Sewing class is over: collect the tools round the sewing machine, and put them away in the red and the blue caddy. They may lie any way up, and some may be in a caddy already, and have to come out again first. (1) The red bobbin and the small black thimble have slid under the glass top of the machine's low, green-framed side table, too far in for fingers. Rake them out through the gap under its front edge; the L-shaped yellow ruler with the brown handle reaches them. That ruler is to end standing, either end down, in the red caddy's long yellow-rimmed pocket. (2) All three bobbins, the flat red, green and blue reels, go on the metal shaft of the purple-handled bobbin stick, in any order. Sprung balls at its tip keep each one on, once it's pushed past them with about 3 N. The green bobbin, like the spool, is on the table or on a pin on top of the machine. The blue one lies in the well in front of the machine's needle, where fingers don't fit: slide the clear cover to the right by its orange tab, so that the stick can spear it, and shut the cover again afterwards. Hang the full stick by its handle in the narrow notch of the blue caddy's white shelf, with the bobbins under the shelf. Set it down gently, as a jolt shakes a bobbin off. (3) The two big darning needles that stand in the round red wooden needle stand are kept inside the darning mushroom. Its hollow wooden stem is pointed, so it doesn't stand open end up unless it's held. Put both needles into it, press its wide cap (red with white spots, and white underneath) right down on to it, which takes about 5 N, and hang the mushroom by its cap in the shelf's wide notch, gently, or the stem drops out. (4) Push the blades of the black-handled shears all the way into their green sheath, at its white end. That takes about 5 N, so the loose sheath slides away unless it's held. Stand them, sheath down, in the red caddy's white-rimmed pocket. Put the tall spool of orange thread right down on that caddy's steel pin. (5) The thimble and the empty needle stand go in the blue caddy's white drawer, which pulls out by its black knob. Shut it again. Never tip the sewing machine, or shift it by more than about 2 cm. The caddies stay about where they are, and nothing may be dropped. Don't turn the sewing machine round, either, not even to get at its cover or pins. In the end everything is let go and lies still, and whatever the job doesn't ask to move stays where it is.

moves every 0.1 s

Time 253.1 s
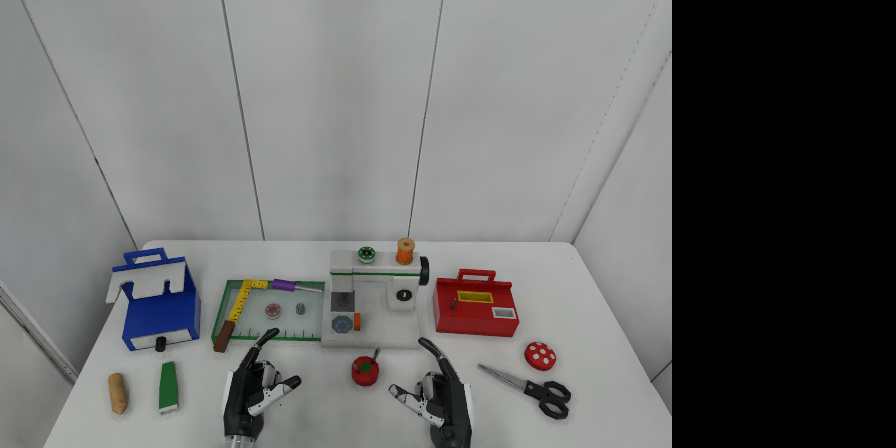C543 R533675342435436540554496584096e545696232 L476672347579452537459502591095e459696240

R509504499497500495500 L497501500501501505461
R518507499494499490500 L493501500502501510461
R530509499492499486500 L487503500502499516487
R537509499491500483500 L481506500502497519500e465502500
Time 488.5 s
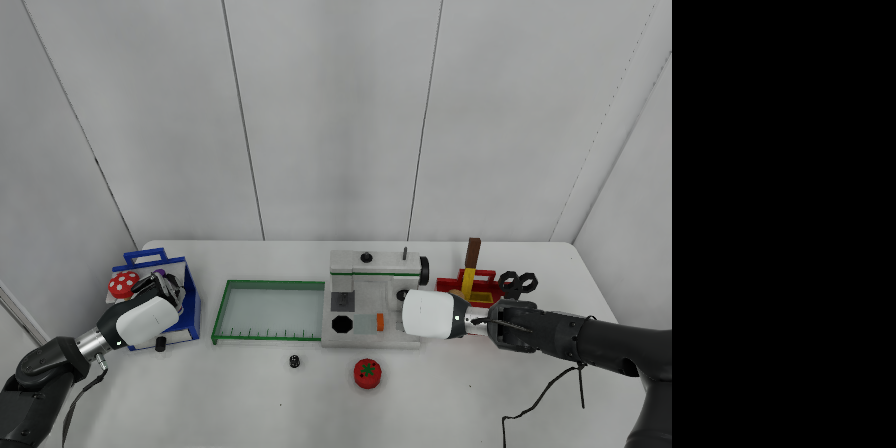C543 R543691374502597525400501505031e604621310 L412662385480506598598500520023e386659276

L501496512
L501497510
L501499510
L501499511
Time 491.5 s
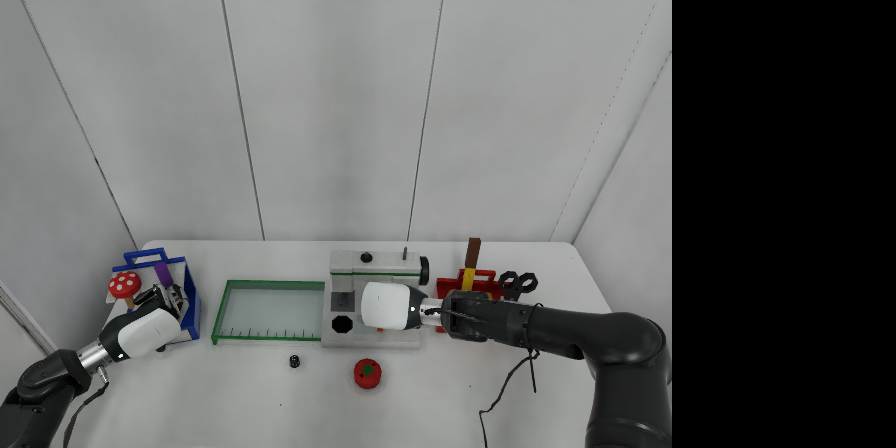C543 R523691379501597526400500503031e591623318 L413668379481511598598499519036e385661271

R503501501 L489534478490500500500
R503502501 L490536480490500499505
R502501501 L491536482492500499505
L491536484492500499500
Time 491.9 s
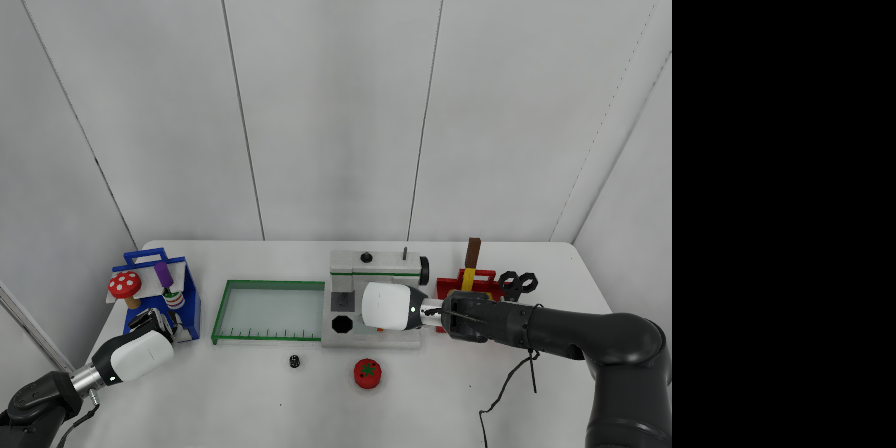C543 R524691379502597526400501503031e591623318 L409680372482522596598500519037e384662266

L493537486493500499500
L494534488494499499500
L496530490495499499500
L497524491495500499500e501502498
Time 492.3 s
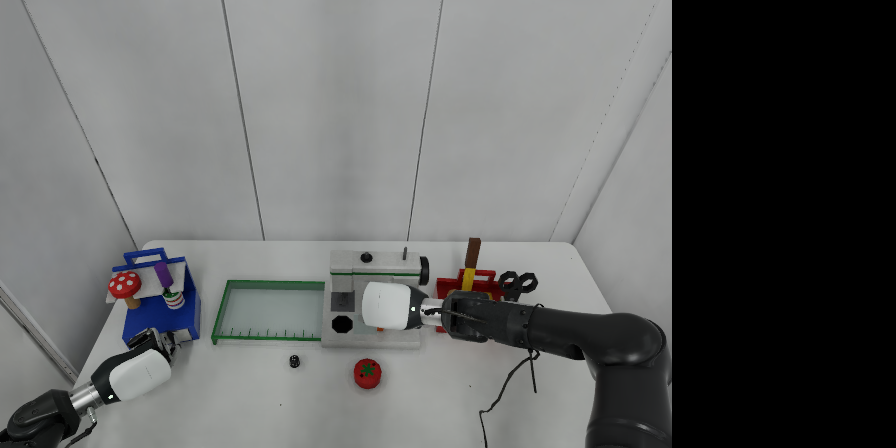C543 R524691379502597526400501504031e591623318 L407692368481529594598500519037e385664264

L498516494497500500500e499499499
L498512496
L497510497499500500500
L497511497498500499500
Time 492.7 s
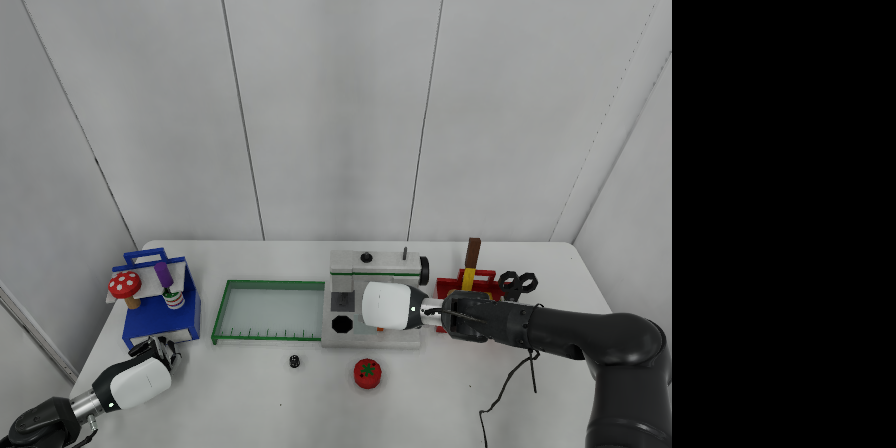C543 R524691379502597526400501504031e591623318 L406697366482531593598501519037e385664264

L499510497
L500508498498500499500
L500508498
L499508498
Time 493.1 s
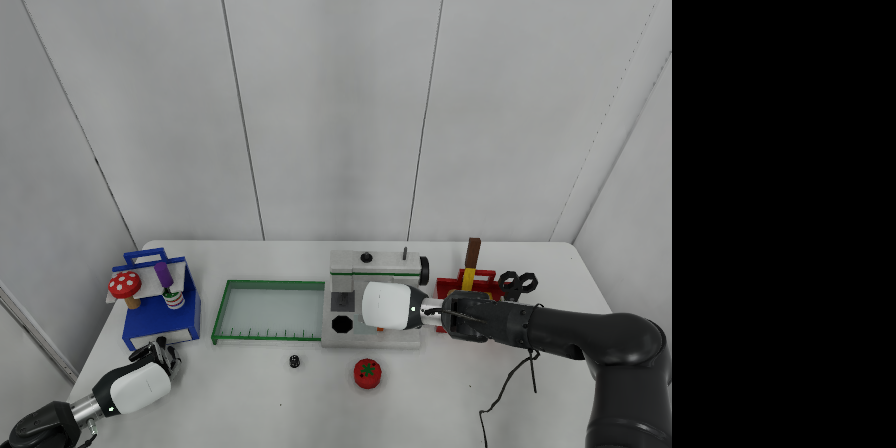C543 R524691379502596526400501504031e591623318 L406700365482533593598501519037e386665264

L499507498
L500504499
hold
hold
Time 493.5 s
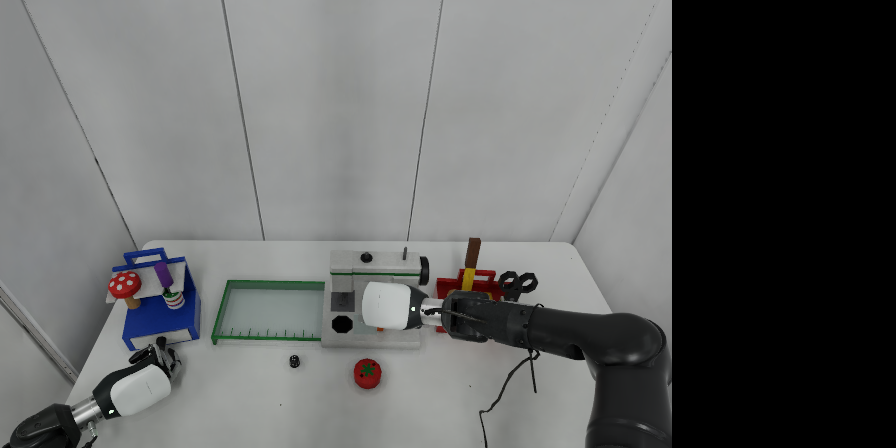C543 R524691379502596526400501504031e591624318 L406701365482534593598500519037e387665265

hold
R500509502 L499502508
R500517504500499501500 L498505516
R500522504 L497504521
R497523501 L499502522
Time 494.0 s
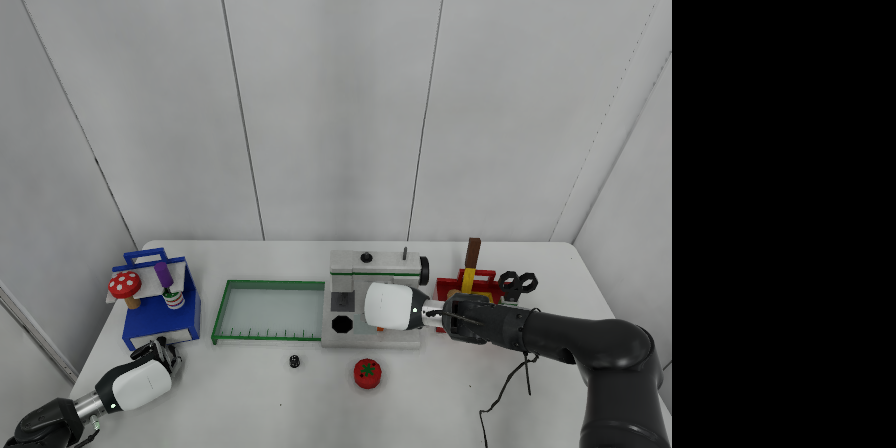C543 R525696382501596527400500505031e590627318 L404704369482534592598500519037e389666270

R497515499499499499475 L500500515500500500471
R498508498499499499475 L502498508500500500471
R498502498500499500492 L502498503500500500488
R499502498 L500499502
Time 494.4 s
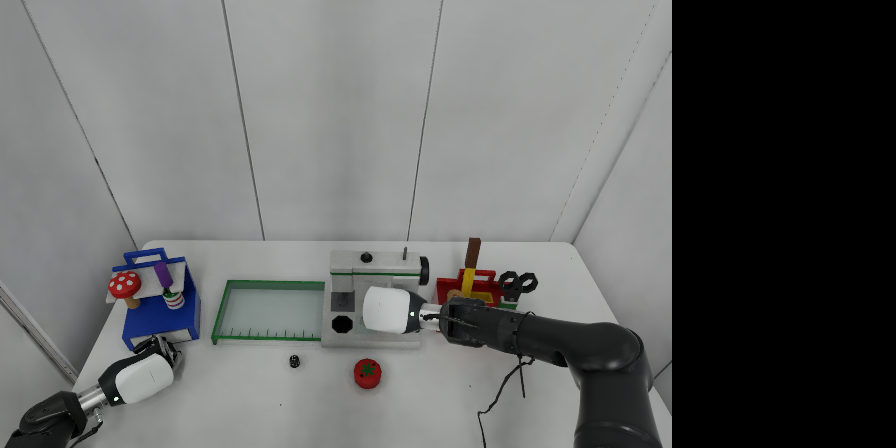C543 R524698382501596527400500505013e588630319 L404704371482534592598500519019e390666272

R499502498
R498502497 L501498502
R491500500 L500498491
R483498503501500500500 L500499480500499500500
R476497503 L502501472
R474498502 L504503468
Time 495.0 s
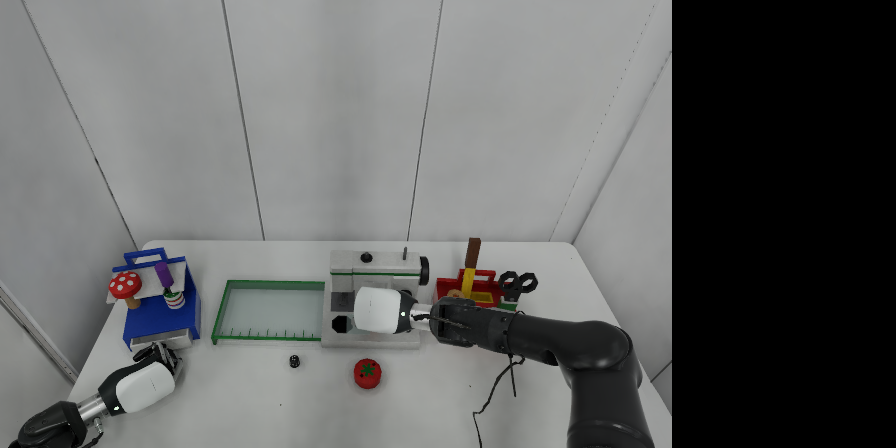C543 R519698383501596527400500504013e585630320 L406704366481534592598500520019e388666266

R477499502 L503502469
R480499502 L502501472
R487499501 L502501478
R491498501 L501501482
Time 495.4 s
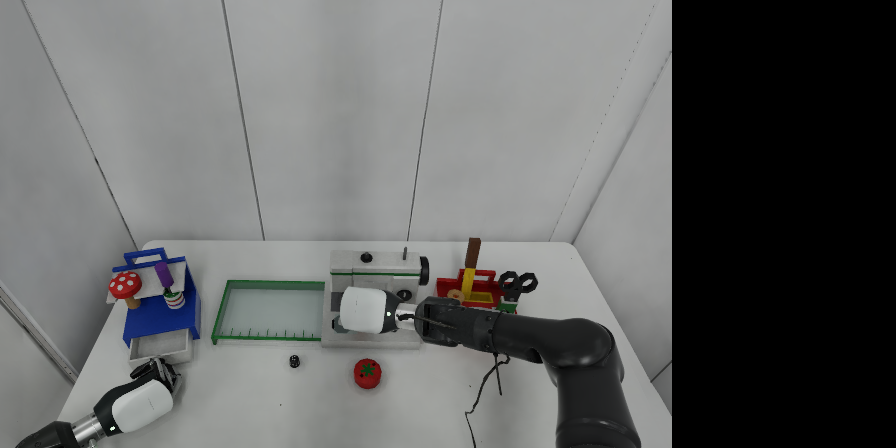C543 R513698383501596528400500504013e581631321 L408704358481534592598500520019e386666257

R494498501 L500501484
R494499501 L500501486
R495499501 L500501488
R495499501 L500502489
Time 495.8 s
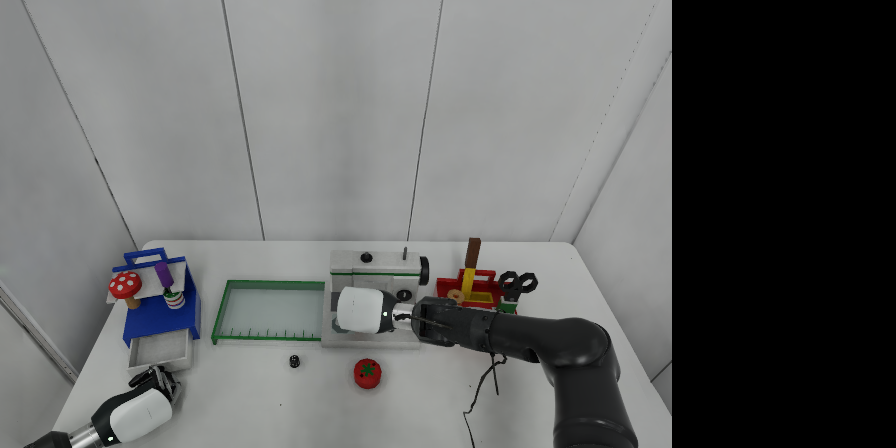C543 R511698383501596528400500504013e580631321 L409704354482535592598500519019e385666253

R497498501 L499501489
R498499501 L499501489e502504487
R498499501 L499501490e503505488
R498499501 L498500495
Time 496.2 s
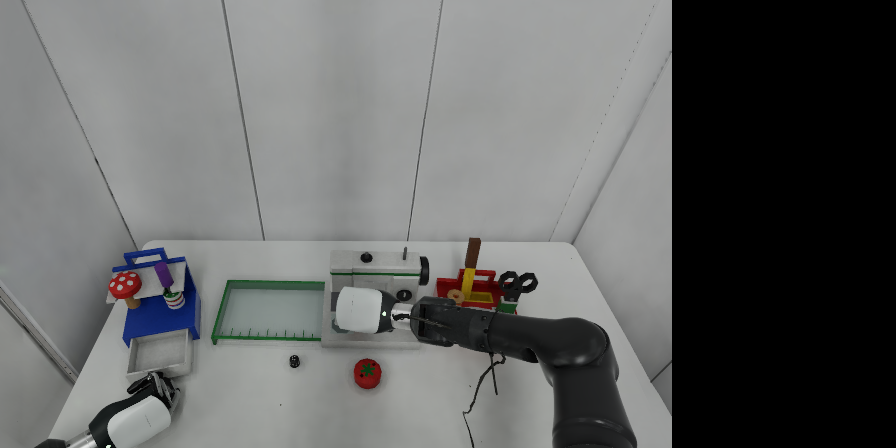C543 R511698383501596528400500504013e580631322 L409704351482535592598500519019e385666250

L498500497
L497499499
L497499499
L496499499
L496499500
L497499500
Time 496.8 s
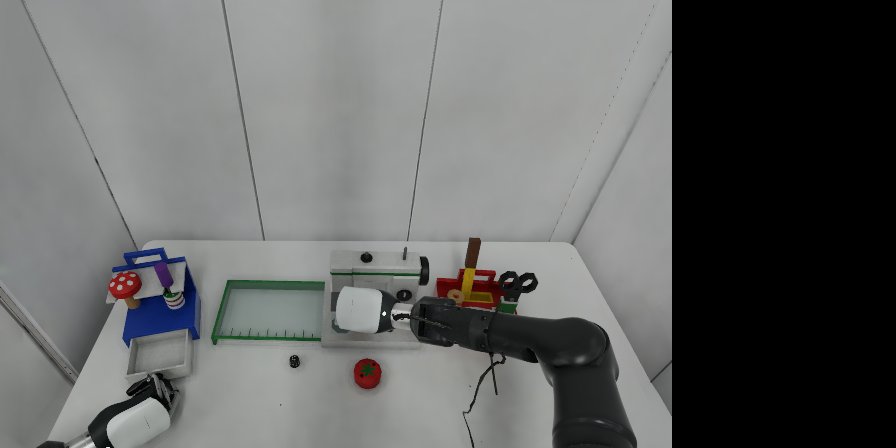C543 R511698383501596527400500504013e580631322 L409704350482535592598500519019e385667249

hold
hold
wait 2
R499500500500501500529 L500500500501499500528
R499500500500501500529 L500500500501499500528
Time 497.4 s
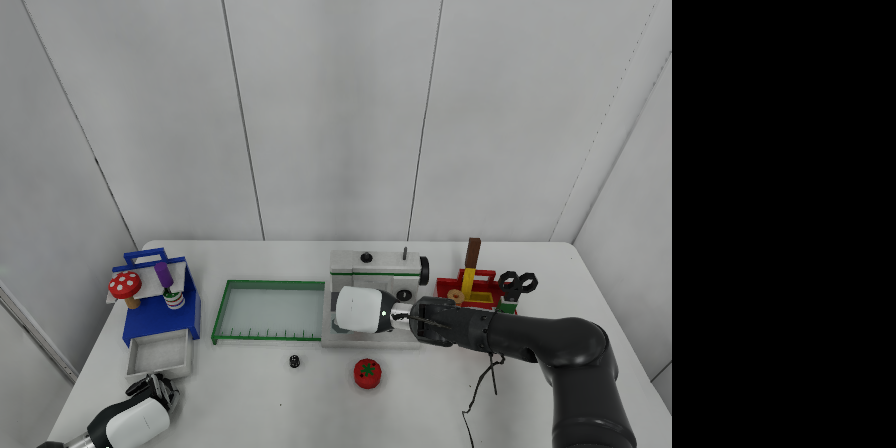C543 R511699383501596527400500505023e580631322 L408703350481534592598500520028e385667249

R499499500500500500513 L500500500500500500513
R500499500500500500505 L501502499500501500505
L502501500
hold
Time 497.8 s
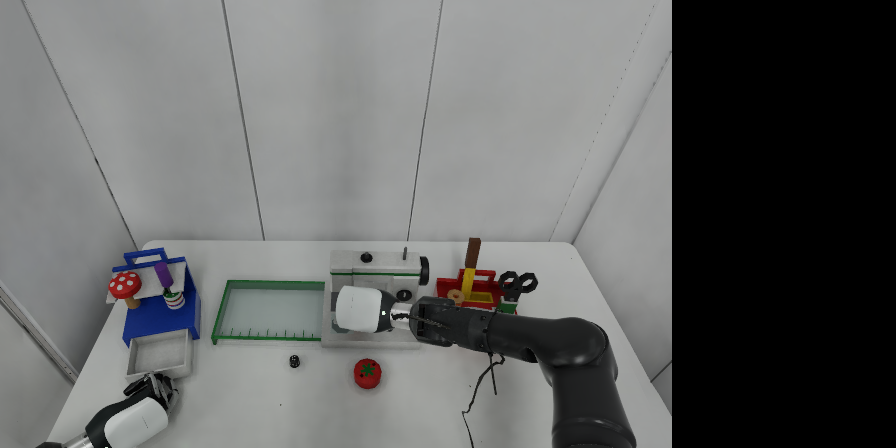C543 R511698383501596528400500505029e580631322 L408703350481534592598500520033e385667248

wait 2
R501487496 L503497487
R502474492 L506495474
R512474486499503501500 L513498473496498496500
R525478485498507502500 L516501480493495491500
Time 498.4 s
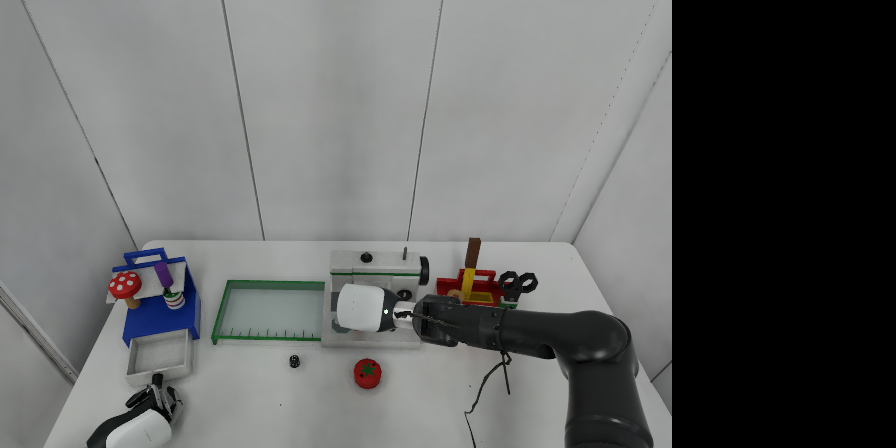C543 R513692379502597525400500508029e585626320 L412702344481537591598496522033e385666242

R529486483497508501500 L518500486493495490500
R530490482496508501500 L520499491494496490540
R531492480496509502500 L522500493493497490540
R533493481496510502500 L523499494493497489523
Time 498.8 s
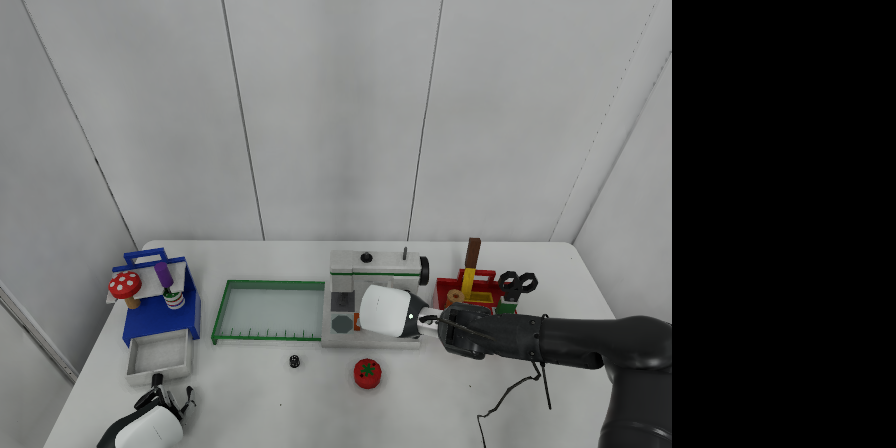C543 R525688372503598520402499520029e597622315 L419701341481547586595486529069e386667238

R523495487498507502500 L516499496496498493509
R522495486498506501500e523503482 L519499497495498494505
R528494483496508502500e527503477 L523499498493497492500
R532493480496510503500 L530497498493498490500
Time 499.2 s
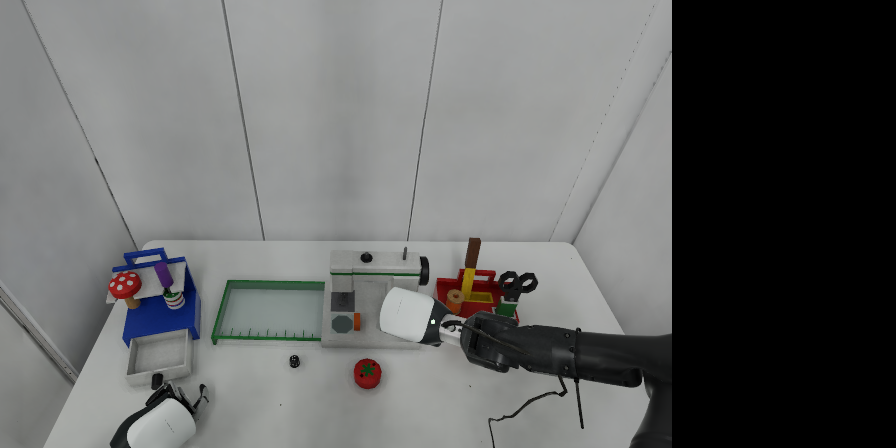C543 R535686366503599515405498530029e606621308 L426701341483555581591478534072e388669238

R524496487497507501500 L522498498496500493500
R522496486497507501500 L523498499495500493500
R526493484497509502500e522501476 L527498500492499492500
R533492481497510502500e526501470 L534496501491500491500e500502514
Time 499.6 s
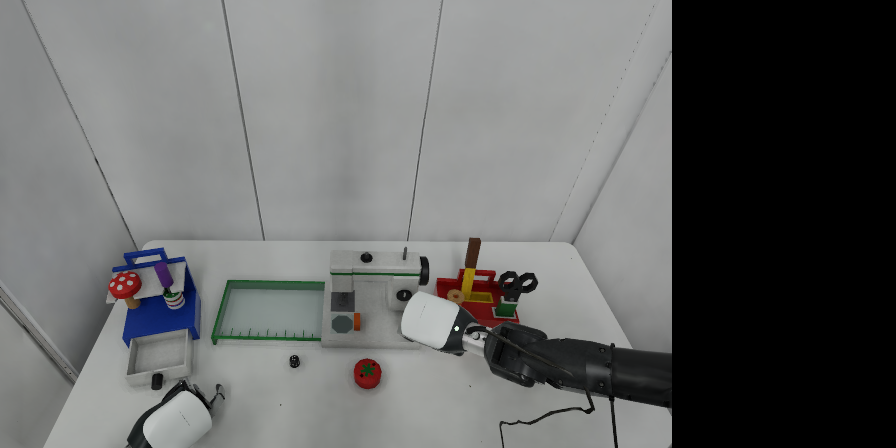C543 R544684360503599510408499540029e614620300 L435701340488565575588472539072e390672239

R524496487498507501500 L525496501495501494500e496497513
R523496487497507501500 L525495502495502496500
R527494484496509502500 L529495504492501495500
R533492481497510502500e521497468 L538493505491502494500
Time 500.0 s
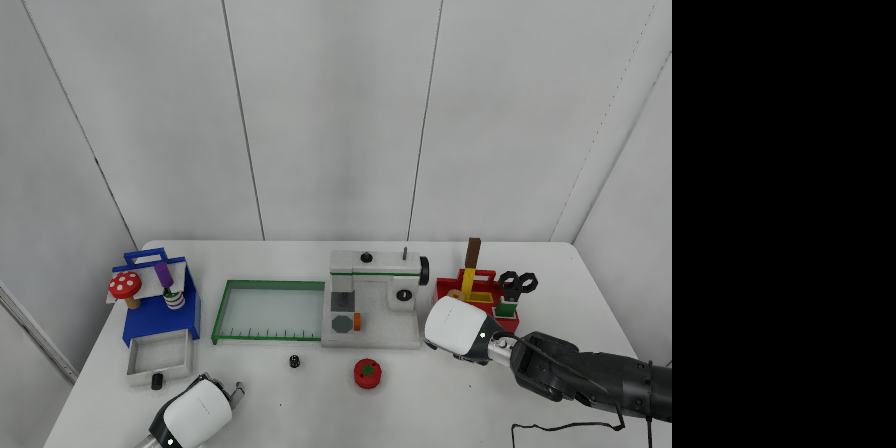C543 R554682354502600505413499550029e620618292 L444701341493574567585470542072e390672245

R524495488498507501500e515502476 L529494503495502495500e497497522
R519497489498505501500 L530493504495503496500e496495526
R518497489498506501500 L532495505493503498500
R521496487497507501500 L537492508492504498500
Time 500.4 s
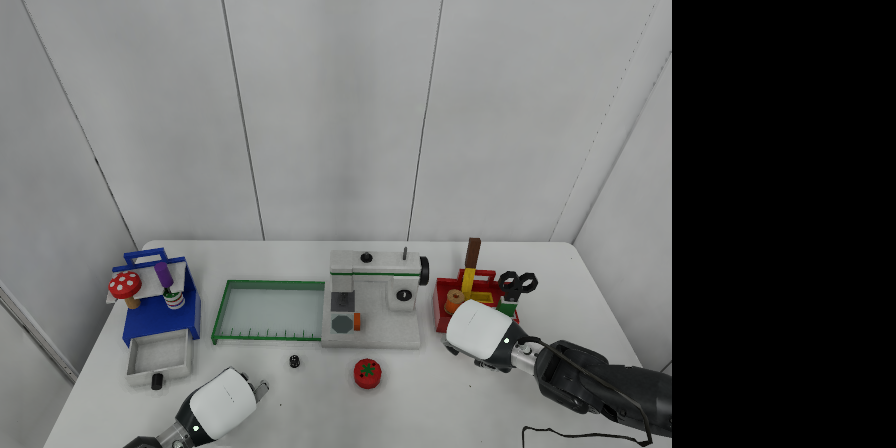C543 R562681350501600501418500557029e625618284 L456701342498581558584470544072e391673254

R516497491498505500500 L529491507496503497500e503498529
R509497497e505504490 L532493506496504498500e503496533
R503498500e503507494 L533495507493504500500
L538493510493505501500
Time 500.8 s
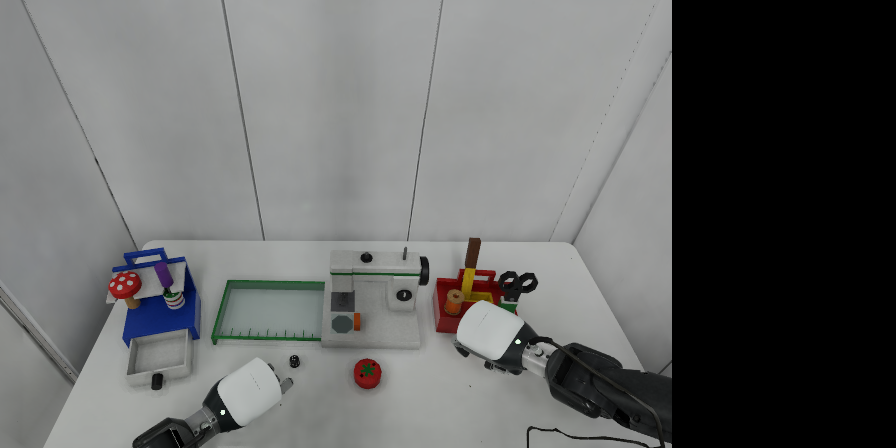C543 R565680349500600500420500560029e627618281 L468701343502587549585473545072e394673265

L529491509497504499500
L532492508497505499500e511496534
L535496508494505501500e515494540
L538494511494505503500
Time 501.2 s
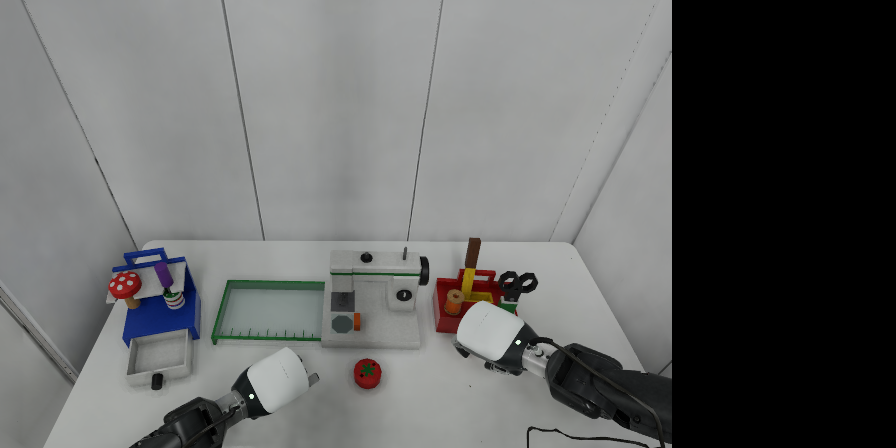C543 R565680348501600500420500560030e627619280 L480700345504591541588478542072e399673277

Re501507497 L529490511498503501500
Re501508496 L531491509498504502500
L536497506495506504500e523491538
L542496507495507505500e529487544
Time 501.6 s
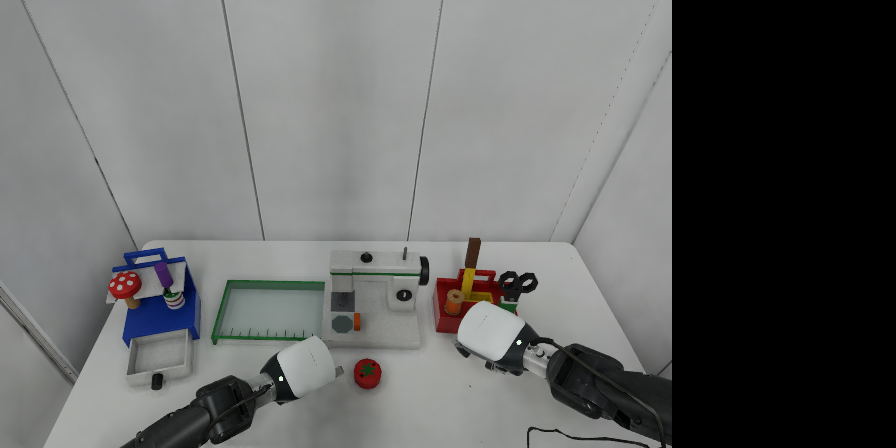C543 R565680348501600500420500560030e627620280 L491699347502594534591484538072e407672289

L531492509499505503500
L531491511499503503500
L532495508497502504500
L535496507497503504500e531488531
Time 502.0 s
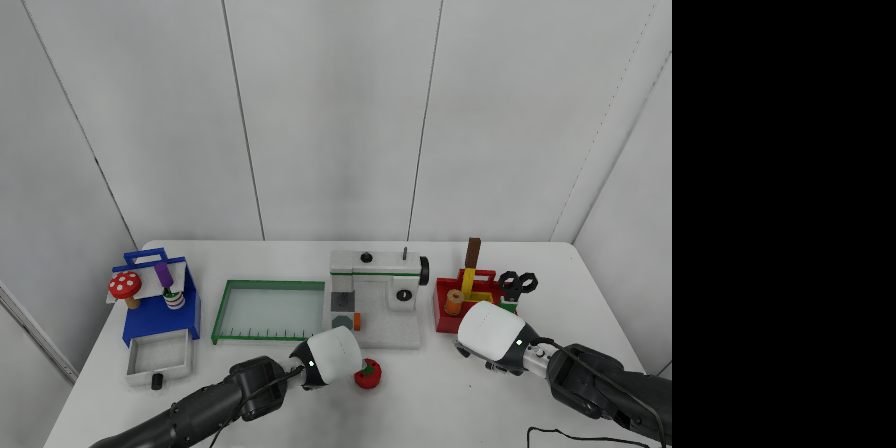C543 R565680348501600500420500560030e627620279 L502698351498596530593491536072e417669300

Re501507497 L533493506497503503500e527486528
Re501508497 L520494506499502503500
L516494506500501502500
L514498503499501502500
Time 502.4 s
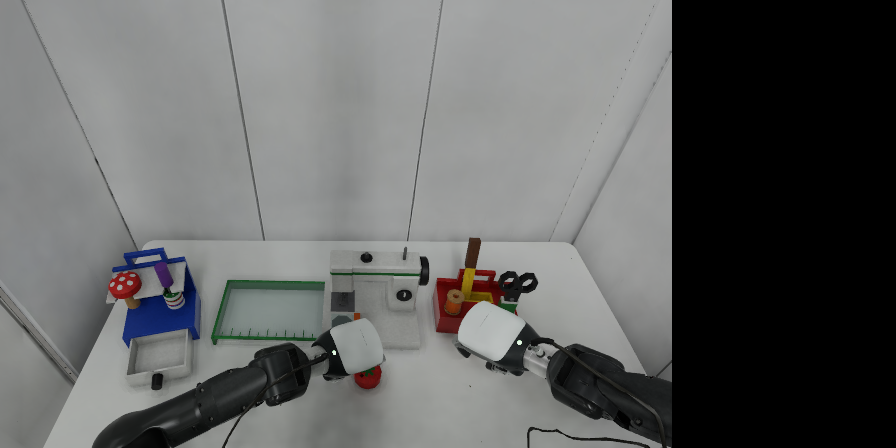C543 R565680348501600500420500560030e628622279 L509697353495596528594495534072e424665307

L514500502499501503500
L513499502
L511499501499501501500
L509499501498501502500e508491510
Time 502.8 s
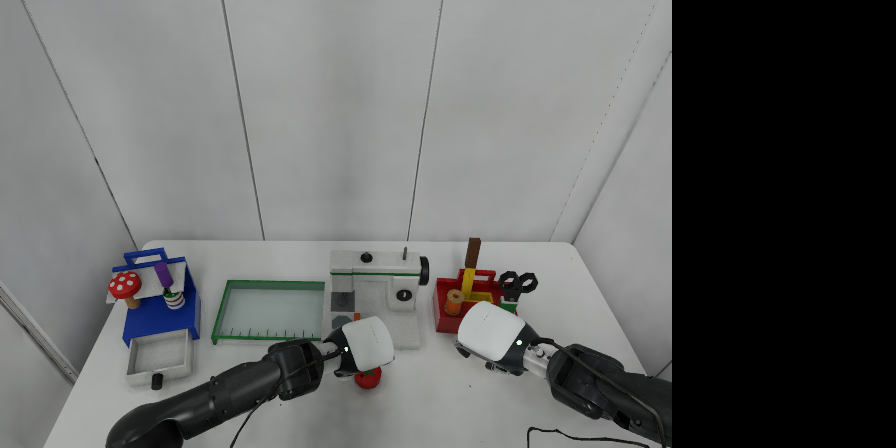C543 R565680348501600500420500560030e628622279 L513697353494596526594497533072e428664309

L508500502e508490510
Re501507497 L508498504
Re501507497 L507498503
L504500500
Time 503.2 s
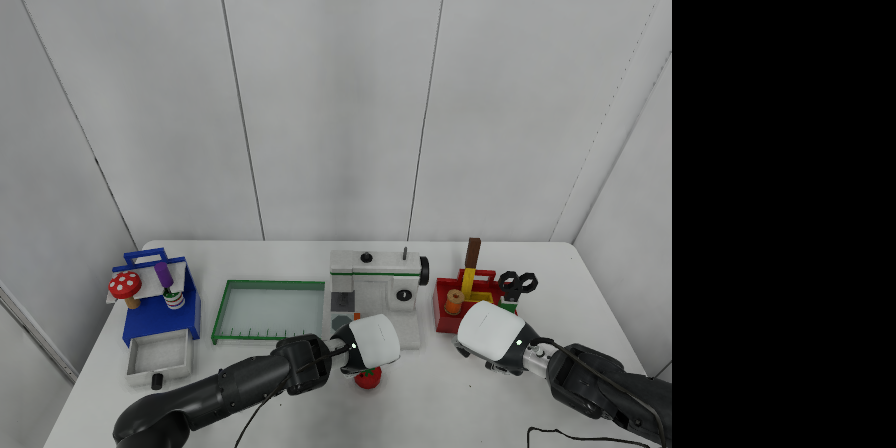C543 R565680348501600500420500560030e628624278 L516696354492596526594499533073e431662312

L502500499
hold
hold
hold
L500509501500501501500
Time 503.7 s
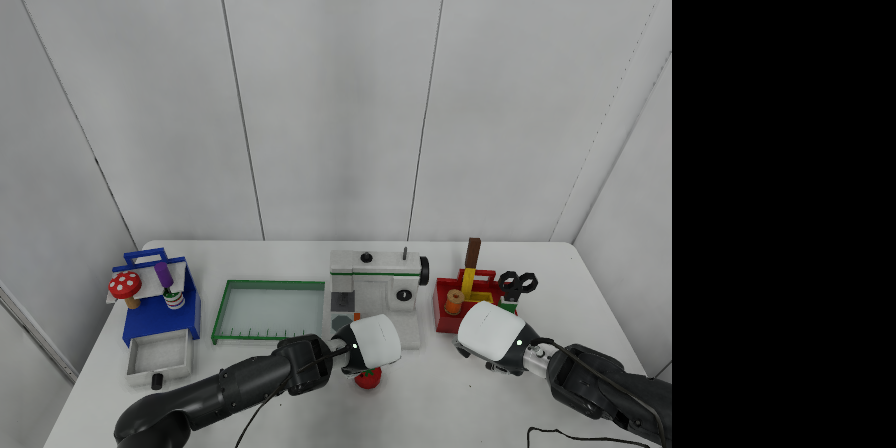C543 R565680348501600500420500560030e628624278 L516697354492596525594499533073e431662312

L500518501
L499523502
L499523502
L498516501
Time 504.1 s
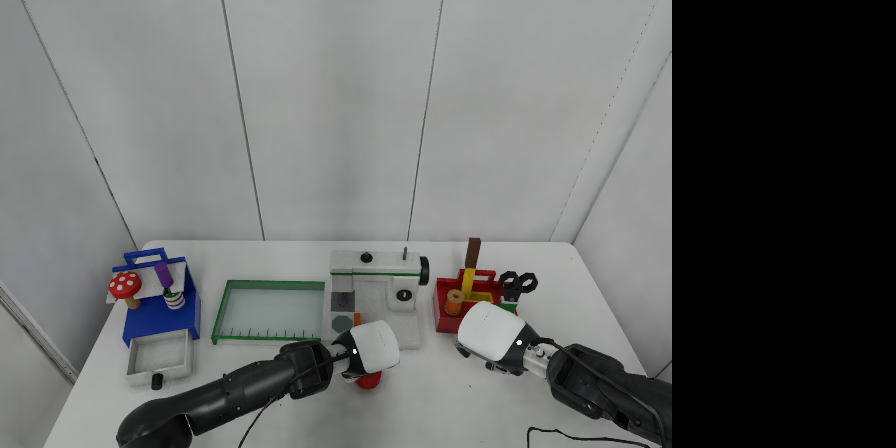C543 R565680348501600500420500560030e628624278 L516703355492596525594500533073e431664311

L499508500499500500460
L500502499499501499460e498497502
L500501499500501500460e498496502
L499501500500500501460
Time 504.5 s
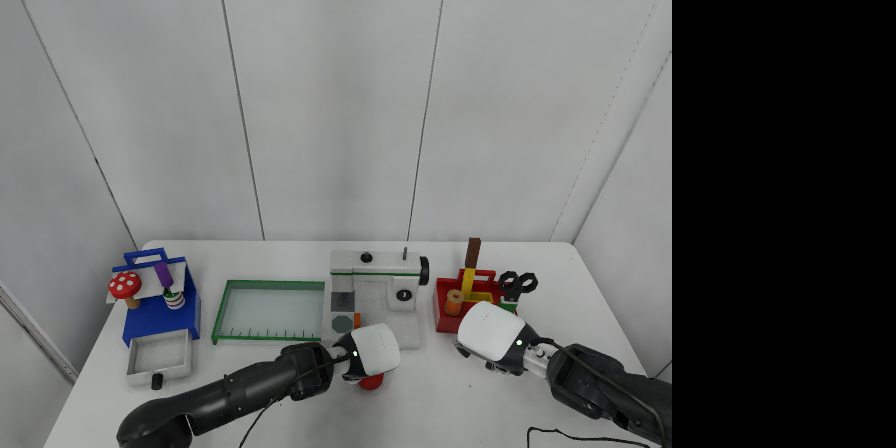C543 R565680348501600500420500560030e628624278 L517705355492597525595500531056e432664311

L499500501500500500460
L500500500500500500460
L498493502
L497486503500499500490
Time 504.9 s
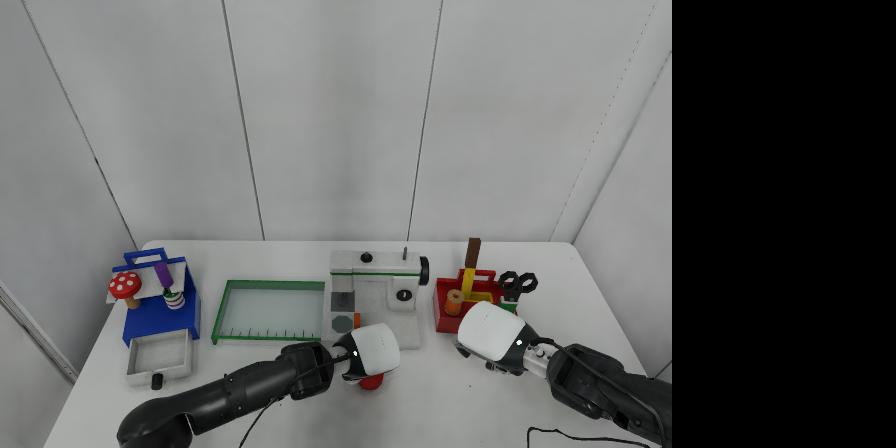C543 R565680348501600500420500560030e628624278 L516704355492597524595500532056e432663311

L498481503
L499478504
L500484503
L500491503
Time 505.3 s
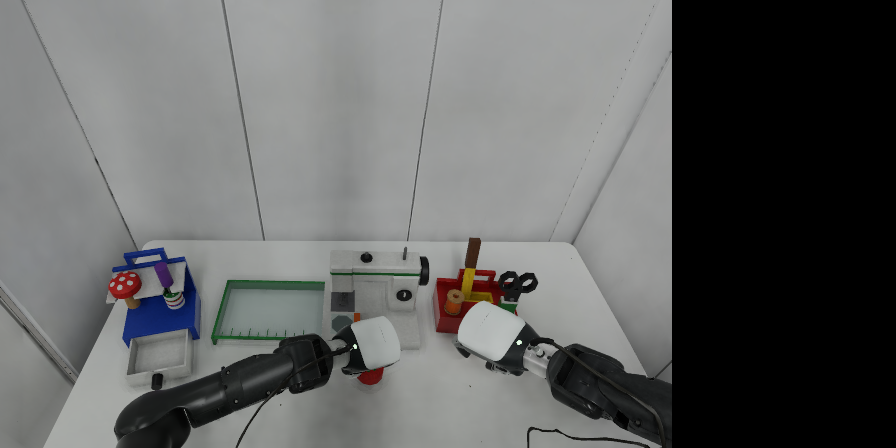C543 R565680348501600500420500560030e628624278 L516699355492597524595500532056e431661313

L500496502
L500497501
L500498501
L500498501
L500498501
L500498501
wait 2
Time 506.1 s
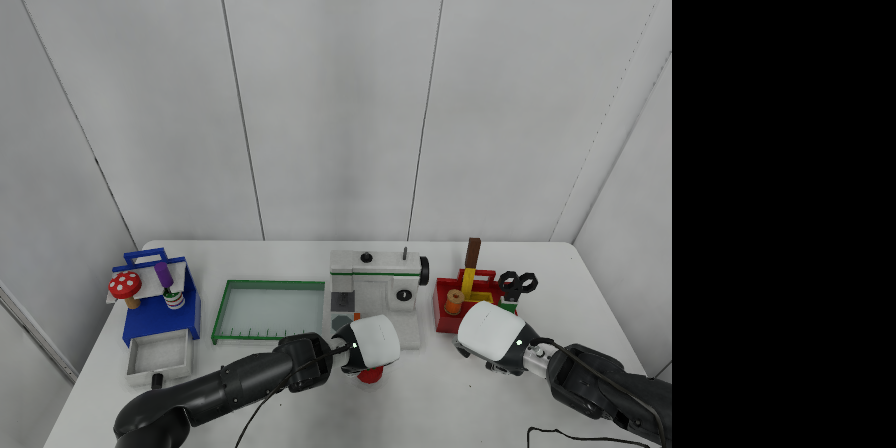C543 R565680348501600500420500560030e628624278 L516699355492597525595500532056e430660313

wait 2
L485499501500498500490
L470499501500497500490
L473501503500497501490
L469502504499497501490
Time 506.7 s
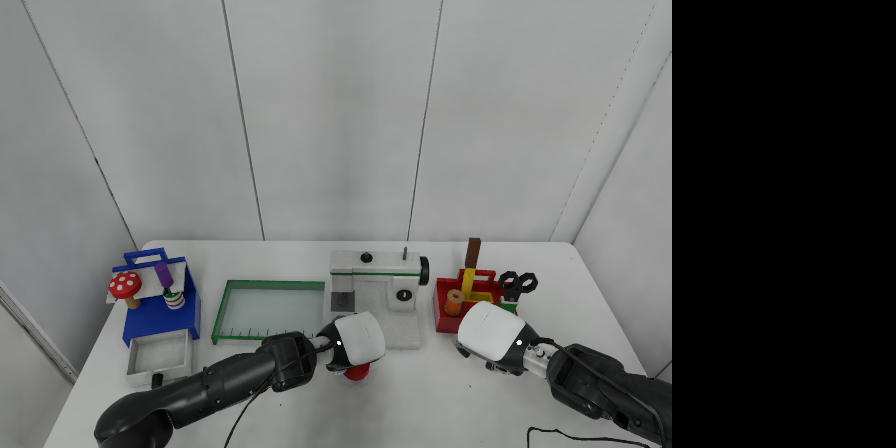C543 R565680348501600500420500560030e628624278 L508697356491597525594500535056e424660311

L465499503500497500490
L460496503500497500490
L470500503500497501490
L470500504500497501490
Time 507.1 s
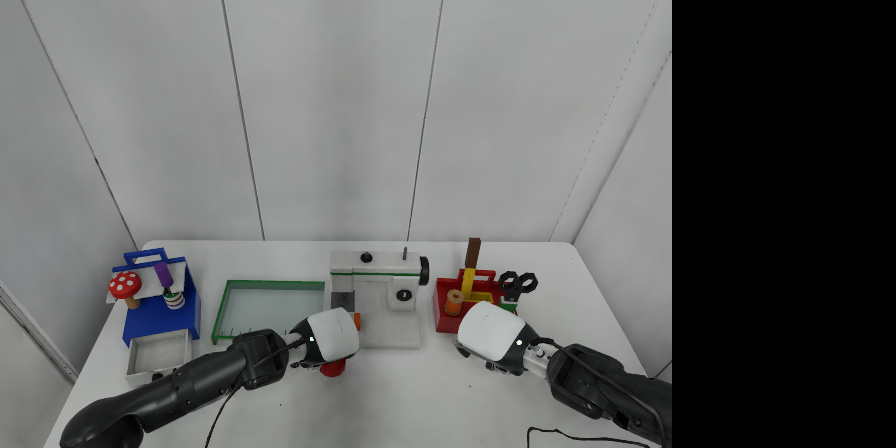C543 R565680348501600500420500560030e628624278 L496696358490597524592500539056e414658308

L466498503500496500490
L462495503500496500490
L468499504500497501490e476486493
L468499503500497501490e476485493
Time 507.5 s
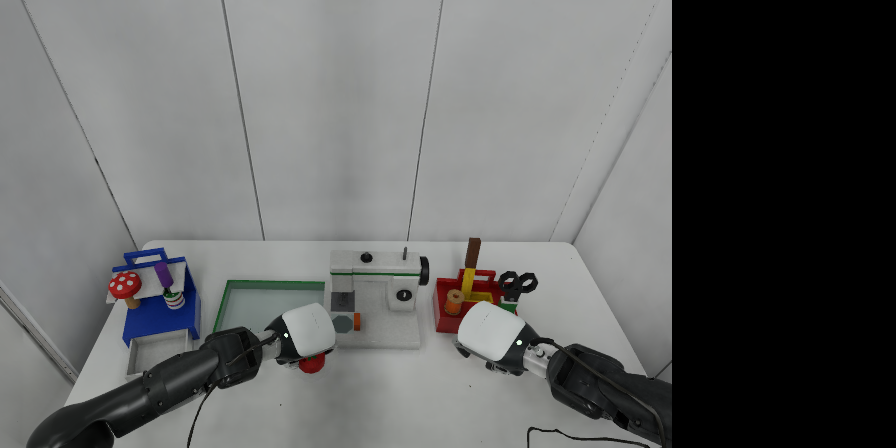C543 R565680348501600500420500560030e628624278 L485694358491597523591499542056e406655304

L464497503500497502490
L459495505500496501490
L469497505501497501490
L468498504500496501490
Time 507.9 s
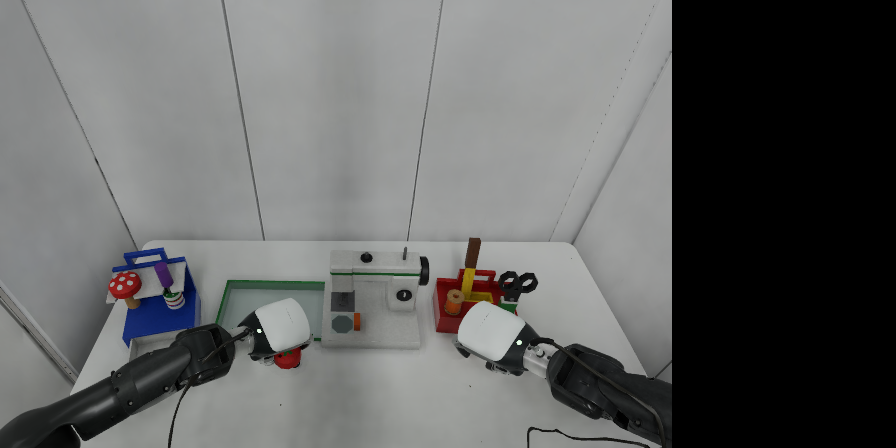C543 R565680348501600500420500560030e628624278 L473692360489597523589499546056e397650301

L465498502499496501490
L461497503500496501490
L467499504500496501490e481482490
L467499503500496501490e481480490
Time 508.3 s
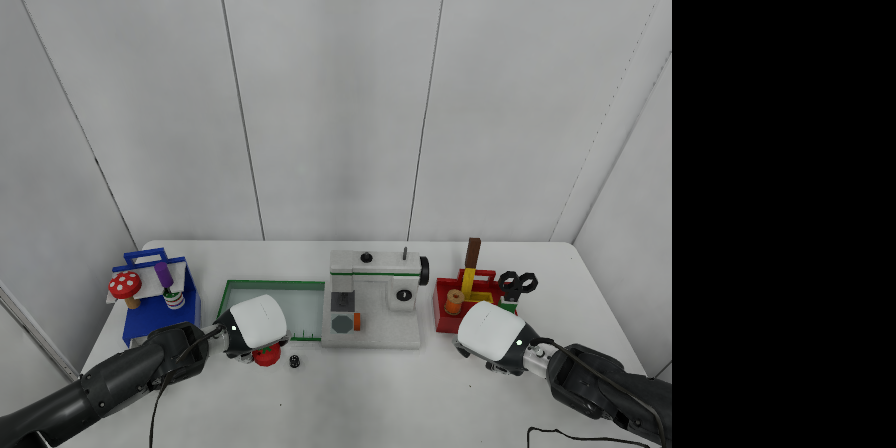C543 R565680348501600500420500560030e628624278 L463690360489597523587498549056e391645296

L461498505500496502490
L456497506500495502490
L467498505500496501490
L467500503500497501490
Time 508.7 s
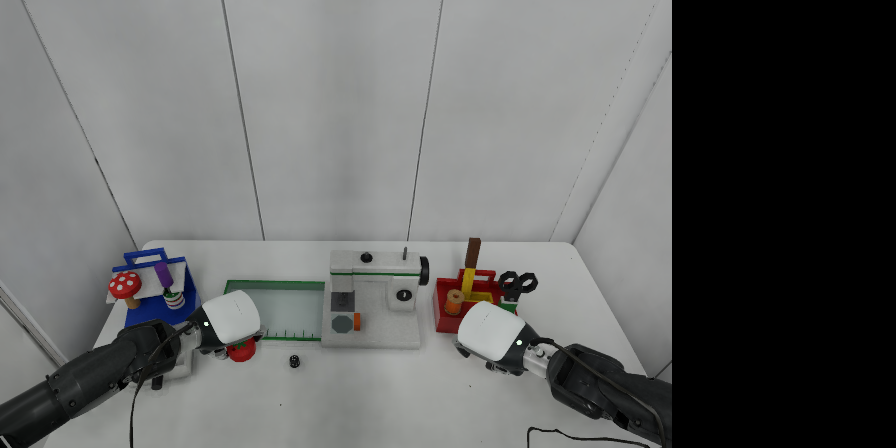C543 R565680348501600500420500560030e628624278 L451689362487597523585499553056e385639292

L464501503499496501490
L457500504499495501490e485479487
L467500504500496501490e488480492
L466500504500496502490
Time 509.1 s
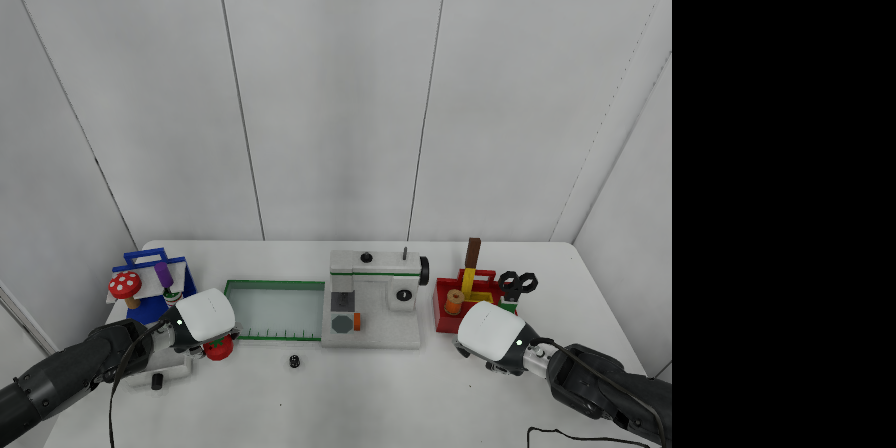C543 R565680348501600500420500560030e628624278 L439689363487597522582499557056e380634288

L463500504500496501490
L458501504500496501490
L467503502499496501490
L467506502499496501490e494485495
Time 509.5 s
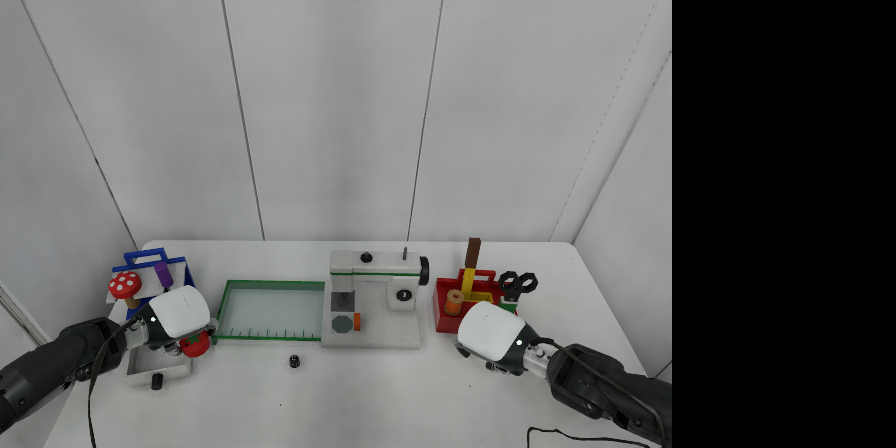C543 R565680348501600500420500560030e628624278 L427688364486597521580498560056e378630284

L467506502499496501490e495484497
L464504504500496502490
L469501505500496501490
L481501503
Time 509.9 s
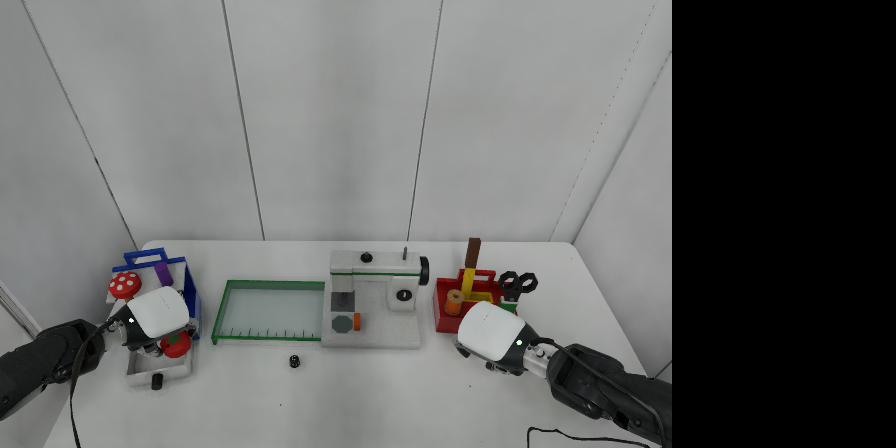C543 R565680348501600500420500560030e628624278 L416690365485597520577499563056e376627283

L485503501
L486504500e500489502
L485504501500498501490e500487503
L485501502
